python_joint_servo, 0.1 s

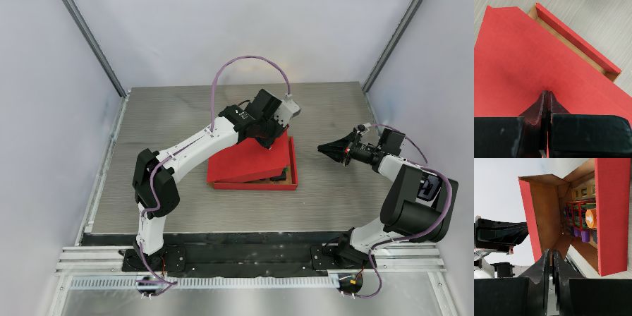R joints -25 90 43 0 -73 45, 328 -264 151, 57 79 -21, -14 -16 -98, 1. L joints -49 115 109 -42 4 6, 342 -87 180, 38 -55 -74, -82 -57 1, 0. Camera -112 24 853, 50 1 -87, -1 -100 -2
right.servo_j([-0.432, 1.575, 0.753, 0.003, -1.281, 0.792])
right.gripper.move(0.001)
left.servo_j([-0.853, 2.007, 1.896, -0.730, 0.074, 0.099])
left.gripper.move(0.000)

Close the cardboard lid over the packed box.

left.servo_j([-0.861, 2.005, 1.869, -0.726, 0.070, 0.098])
